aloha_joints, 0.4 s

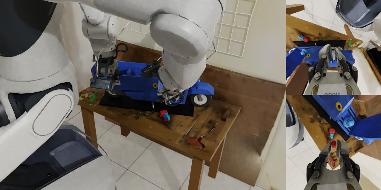R joints -19 -24 -33 -98 -59 -10 4, 375 -221 135, 35 51 -78, 93 -16 32, 15. L joints 12 -103 33 -89 34 -28 -58, 225 -63 172, 9 7 -99, -62 79 0, 11. Camera -219 -780 684, 54 64 -55, 76 -65 0
[0.203, -1.793, 0.580, -1.561, 0.596, -0.493, -1.018, 0.09, -0.327, -0.425, -0.575, -1.710, -1.036, -0.168, 0.077, 0.12]

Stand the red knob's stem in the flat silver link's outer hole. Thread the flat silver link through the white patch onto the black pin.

[0.316, -1.798, 0.624, -1.461, 0.701, -0.514, -0.958, 0.00, -0.330, -0.428, -0.538, -1.730, -0.923, -0.222, -0.011, 0.00]
